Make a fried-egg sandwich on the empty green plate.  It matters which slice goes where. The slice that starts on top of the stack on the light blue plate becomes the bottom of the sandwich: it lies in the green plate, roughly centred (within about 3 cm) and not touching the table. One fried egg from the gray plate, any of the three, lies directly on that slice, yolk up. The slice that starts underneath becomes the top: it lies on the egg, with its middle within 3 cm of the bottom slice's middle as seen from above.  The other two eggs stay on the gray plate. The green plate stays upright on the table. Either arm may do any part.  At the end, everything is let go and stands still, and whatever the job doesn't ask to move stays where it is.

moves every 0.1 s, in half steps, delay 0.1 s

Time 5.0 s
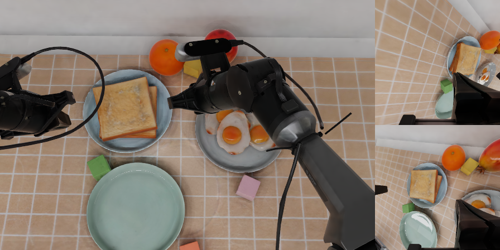C570 R499671321464589526590527533000 L442671311532592523586461534000

R447520513496494506500 L523518527491498488500
R452518509496494506500 L521516523491500490500
R462514504496494504500 L519512519493500490500
R468512504496496504500 L517508515494500492500
R472510503 L517506511496500492500
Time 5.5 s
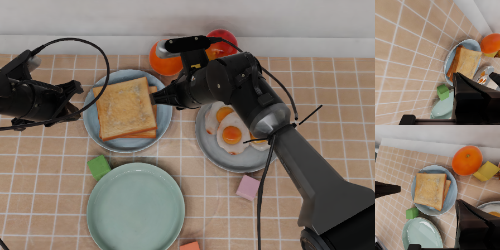C570 R491674324460588524588530536000 L445675316536591519584459536000

R476510501 L515506509496500494500
R478510501496498502500 L515506509496500494500
R478510501 L513504509496500494500
R480510501496496504500 L514504507496500494500
R482508499 L512504505498500494500
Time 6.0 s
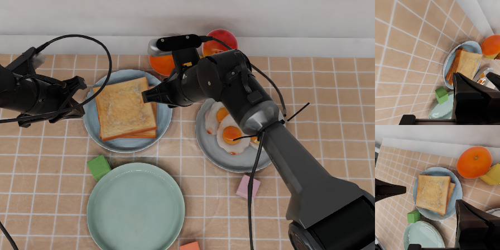C570 R487676325459588523588532536000 L446677319539591517583458537000

R486506497 L512500503
R492504496 L510498501
R492502496 L508496502
R494502496 L508496502
R494502496 L508496502
R494502496 L508496502
R494502496 L508498502
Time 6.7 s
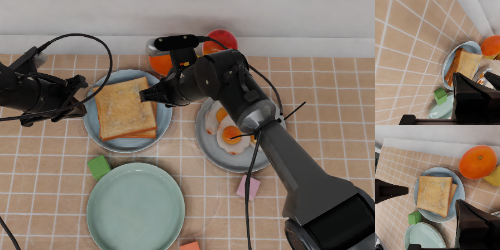C570 R486677326457588522587533536000 L447678319540590517582457538000

R494502494 L504500500
R494502494
R494502494
R494502496
R494502494
R494502496
R496502496
R496502496
R496502496
R496502498
R496500498
R496502496
R496500496
R496502498
R498502498
R498500498
R496500498
R498502498
R492512500 L502514506
R488522505 L503524510
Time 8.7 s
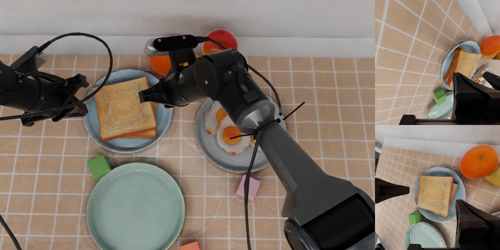C570 R485677325457588522587533536000 L448678319541590516581456538000

R486528505 L501530512
R488522505 L501524510
R488518505 L501518512
R488512507 L501514512
R488512507 L503514510
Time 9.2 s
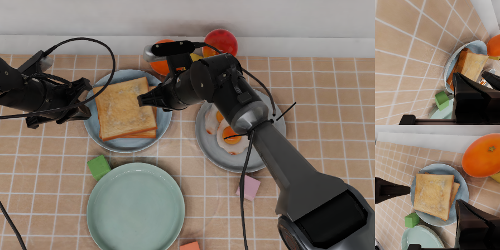C570 R484682325458589520587533536000 L448682319542590514581457539000

R488514505 L502516508
R490516503 L504516506
R490516503 L504516504
R494512500 L502512502
R496512500 L500508502
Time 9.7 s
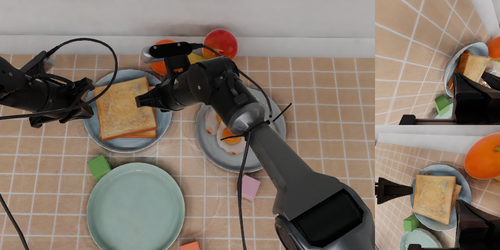C570 R483684326457588521587534536000 L449685321542590515581456538000

R496508500 L500508500
R496508498 L500506500
R496506498 L500506500
R496506500 L500506500
R498506500 L500506500
R498506500 L500506500
R498506500 L500506500
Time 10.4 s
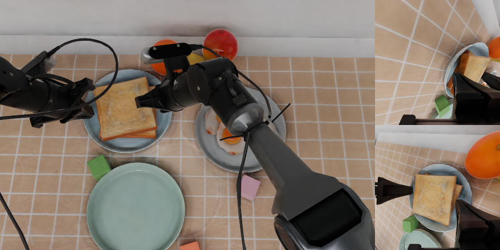C570 R483685326457588521587534536000 L449685321542590515581456538000

R498506500 L498506500
R498506500 L498504500
R498506500
R498506498
R500506498
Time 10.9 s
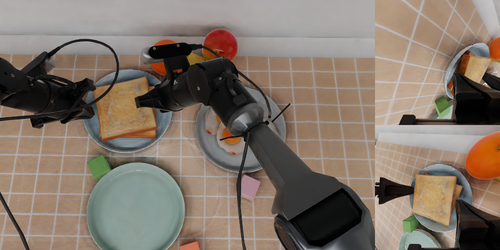C570 R482685326457588521587534537000 L449685321541590516581456538000

R498504498
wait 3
R490500497 L508500502
R480500495 L518500503
R463498486500498502500 L528500502500500498500
R451496481502496504500 L534498502500502496500
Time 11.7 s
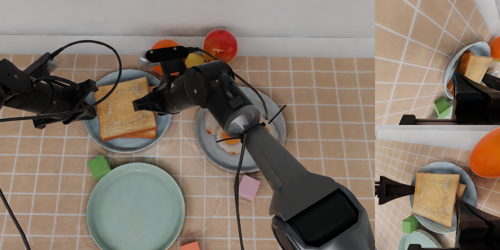C570 R480686325457588520586534538000 L450686321541590515582456538000

R455494482502496504500 L530496506
R455492482502496504500 L530494506
R457484482502496504500 L530484506
R459474482502494504500 L528474504
R459450480500494506500 L528452504504502496500
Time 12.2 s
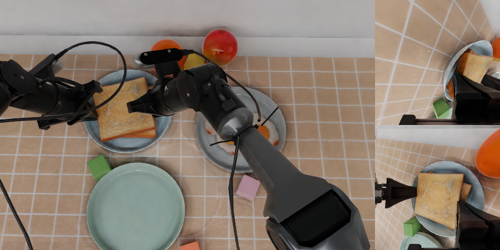C570 R479687324457588521587534537000 L451687321541590515581457539000

R461426478500494506500 L530432502504504496500
R463424474498494504500 L530422502504504496500
R463428474498494504500 L530424500502504494500
R462446472498494504500 L530442500502504494500
R462464472498494506500 L530460498502504494500
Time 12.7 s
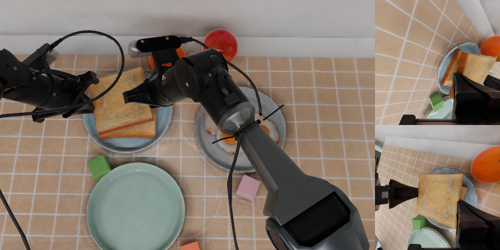C570 R478678326457588522587533537000 L451680322540590516582457538000

R462478470498494506500 L530472498502502494500
R460480472500494506500 L528476499502502494500
R460482472500494506500 L528476501502502494500
R460480472500494506500 L528474501502502494500
R460480472500494506500 L528474501502502494500
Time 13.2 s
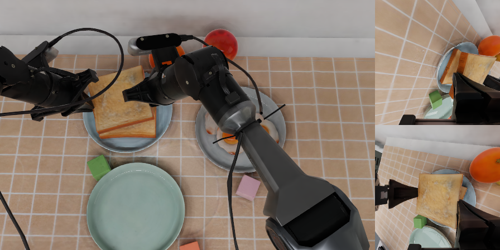C570 R478677326458588522587533537000 L451678322540590516582457538000

R460478472500494506500 L528476499502502494500
R465478450500494506500 L533474478502502494500
R468478430500494506500 L536474456502502494500
R473478409500494506500 L538476432502502494500
R475476401502494508500 L540478422504502494500
R473476411505494510500 L539478436506502494500
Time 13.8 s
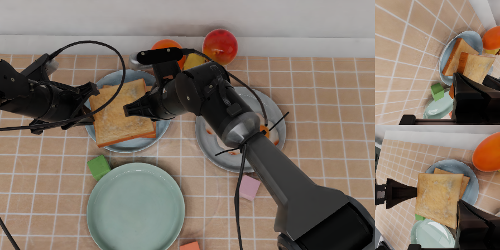C570 R479677318459589520587532537000 L452678315540591514582458539000

R473476411505494510500 L539478436506502494500
R475476407505494510500 L540480432508502494500
R473476415505494510500 L539482438506500492500
R475478413505494510500 L539484436506500492500
R475480407505494510500 L538486432506500492500
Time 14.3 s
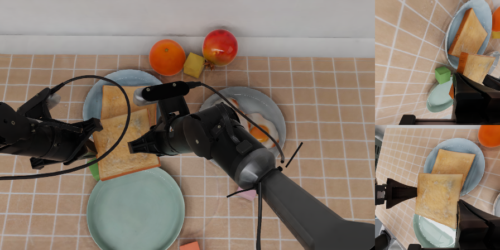C570 R482677301458588521587533537000 L455677298540591514582458539000

R474480417505494510500 L537486442506500492500
R473484415505496510500 L537490440506500492500
R475488411505496510500 L537494436508500492500
R474486421505496510500 L535494444506500494500
R474496423505496510500 L535504446506502492500
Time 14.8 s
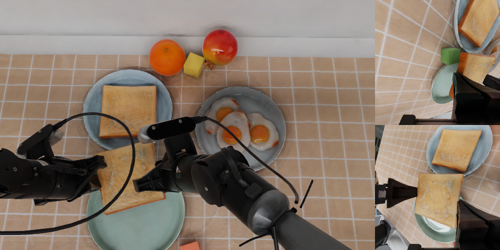C570 R485678288458588521587532538000 L458679284540590515582457538000

R474506423507498512500 L537512448506500492500
R471500441505498512500 L532506466506500492500
R470502460505496510500 L531506482506500492500
R468506472505494510500 L530510494505500490500
R475506479504494508500 L526508501506502492500
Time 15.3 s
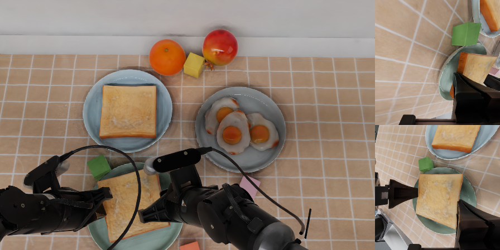C570 R486684276457588521587533538000 L459685272540590515582457538000

R479506485504496506500 L520506503504502494500
R495508490500498502500 L506504504502500496500
R512512495498500498500 L494506500500498500500
R524508497 L482504497
R534506502 L472500496
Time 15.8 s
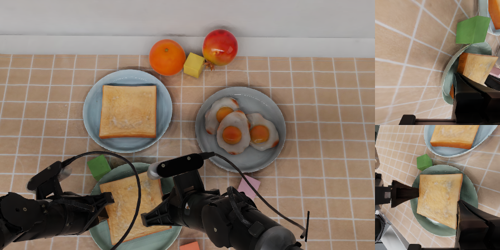C570 R487686275456587522586534538000 L460688271541590517582456537000

R530492504 L474488493
R522476507 L482476497
R518446505 L484436505
R520424503 L481402513
R531426522499500490500 L476412541
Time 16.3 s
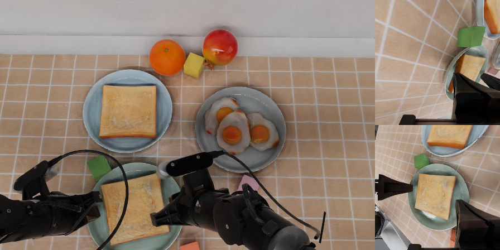C570 R491684275456587521586534538000 L455683272541589518581455538000

R538434542501496484500 L473442562
R549446553501496478500 L476466573
R538464538501496482500 L483482549
R542480544501496482540 L485492551
R551492553501496480540 L485498561
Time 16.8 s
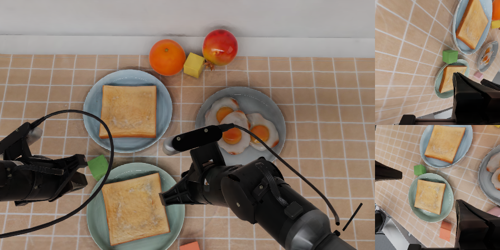C570 R497673283464591521588526541006 L452673284541589518581455538000

R562496565501496476540 L482498579
R549500547499496480540 L485498557
R549504547499494478540 L487500557
R553508555499494476530 L487502565
R562510565501492474514 L484504579
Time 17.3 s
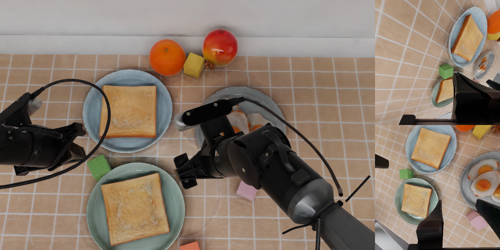C570 R505672292473594520589517542078 L450674296541589518580455539000

R549506547501494480500 L487502557
R544510542501496482500 L487502549
R542512540501496482500 L488504547
R542512542499496482500 L487504549
R542510538499496484500 L488504543
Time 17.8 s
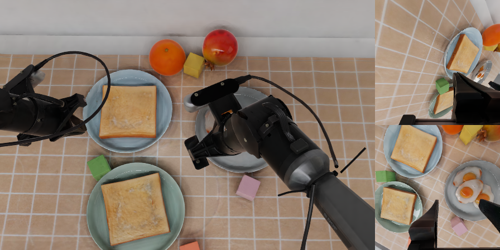C570 R513675302485597520589505546091 L448676311542589517581455538000

R536506530499498486500 L490502533
R529508524499498488500 L489502525
R525508519499498490500 L491502521
R523508517499498490500 L491502517
R523508515501498490500 L491502517
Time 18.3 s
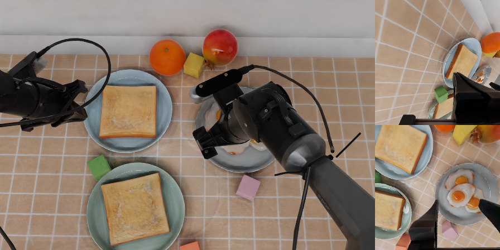C570 R517678307490598519588500548091 L448678317542589517581455537000

R523508515501500490500 L491500515
R523508515502500492500 L489500515
R519504515502500494500 L491500511
R517500513 L490498507
R513496511 L492496502
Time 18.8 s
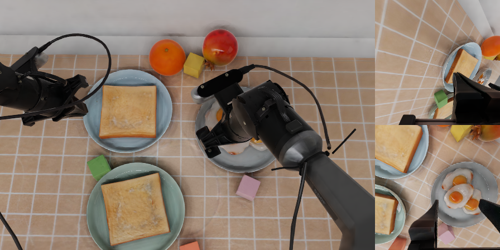C570 R519680308494598519587496549091 L447679320542589517581455537000

R513496509 L492494500
R511496509 L492494500
R511496509 L492494500
R511496509 L492494500
R511496509 L492494500
R511496509 L492494500
R510496507 L494494500
R506496504 L494496500
